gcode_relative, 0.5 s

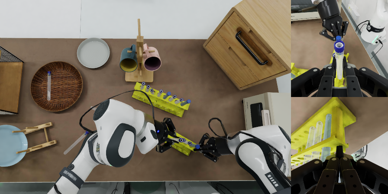R 341 -224 104, -22 62 -75, -94 -33 1, 0. L 400 -101 229, -30 -72 -63, -95 30 11, 14. Camera 464 36 897, 16 -3 -99, -1 -100 2

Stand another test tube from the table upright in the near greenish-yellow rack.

T1 G91 G1 X0.0 Y0.0 Z0.0 A0.0 B0.0 C0.0 S0.0
T2 G91 G1 X0.3 Y-5.3 Z-9.6 A-2.5 B-2.0 C-2.0 S0.0
